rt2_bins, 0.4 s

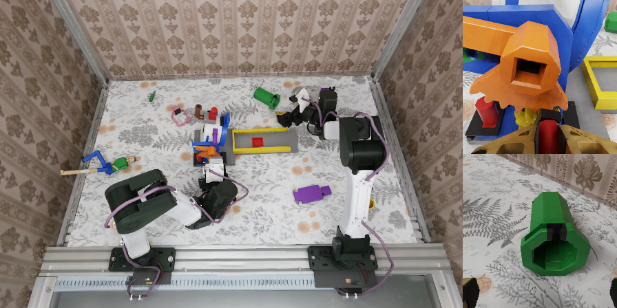R 545 -178 56, 63 71 -32, 75 -66 0, 87. L 289 80 74, 97 4 -25, 4 -100 1, 13. Camera -158 1 948, 49 3 -87, 0 -100 -3

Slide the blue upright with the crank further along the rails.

0 128 128 128 128 128 128 14 128 122 122 129 127 129 224
